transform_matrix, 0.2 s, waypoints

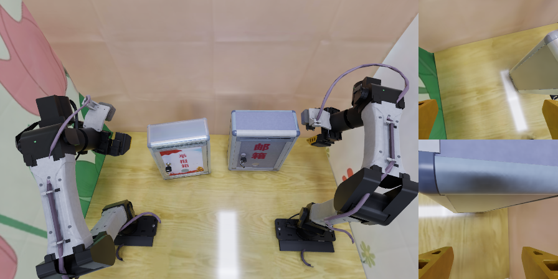R 266 -304 242, 25 49 -83, 96 -3 27, 57. L 196 317 301, 59 -16 -79, -26 -97 0, 94. Camera -163 1 873, 53 3 -85, 3 -100 -2
right matrix: -0.107 0.961 0.254 0.266 0.869 -0.033 0.494 -0.304 0.483 0.273 -0.832 0.242; gripper: 0.057
left matrix: 0.765 -0.262 0.589 0.196 -0.208 -0.965 -0.159 0.317 0.610 -0.001 -0.793 0.301; gripper: 0.094

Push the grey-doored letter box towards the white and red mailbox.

right matrix: -0.188 0.950 0.248 0.274 0.809 0.006 0.588 -0.284 0.557 0.311 -0.770 0.248; gripper: 0.058
